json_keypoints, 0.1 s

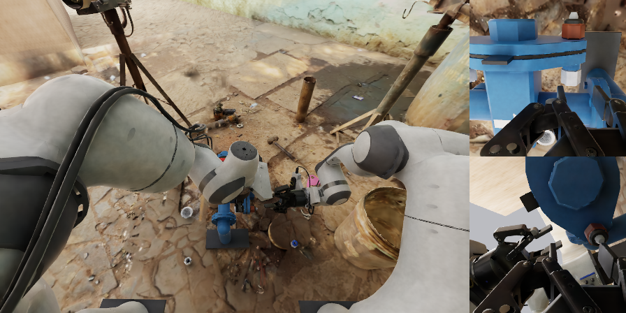R 414 -145 200, -11 99 5, -45 -1 -89, 50. L 383 -19 244, 6 4 -100, -100 -4 -6, 36. Camera 60 -12 919, 64 1 -76, 1 -100 -1
{"right": {"points": [428.0, -263.8, 194.5, 430.0, -144.4, 231.5, 398.4, -145.1, 168.8]}, "left": {"points": [376.1, -23.3, 363.9, 355.3, -20.0, 242.5, 411.1, -18.0, 245.9]}}

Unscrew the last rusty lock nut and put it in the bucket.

{"right": {"points": [410.4, -252.8, 182.3, 419.7, -132.2, 213.7, 384.0, -134.1, 153.4]}, "left": {"points": [376.3, -23.4, 363.8, 355.4, -20.2, 242.4, 411.6, -18.2, 245.8]}}
